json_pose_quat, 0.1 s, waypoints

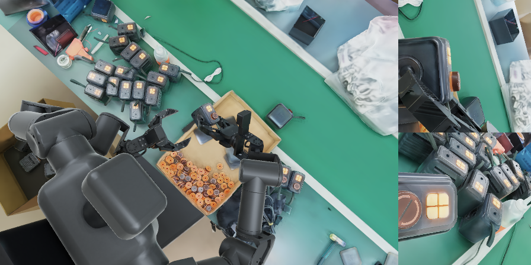R 371 95 159, -22 83 -51, 86 -8 -50, 53. L 294 119 206, 87 -8 -49, -17 -98 -14, 104. Camera 229 -59 1209, 8 12 -99, 81 -58 0
{"right": {"position": [0.371, 0.095, 0.159], "rotation": [0.467, -0.715, -0.493, -0.166], "gripper": 0.053}, "left": {"position": [0.294, 0.119, 0.206], "rotation": [0.016, -0.855, 0.109, -0.507], "gripper": 0.104}}

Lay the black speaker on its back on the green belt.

{"right": {"position": [0.402, 0.068, 0.176], "rotation": [0.520, -0.734, -0.414, -0.138], "gripper": 0.040}, "left": {"position": [0.337, 0.097, 0.210], "rotation": [0.004, -0.844, 0.130, -0.520]}}
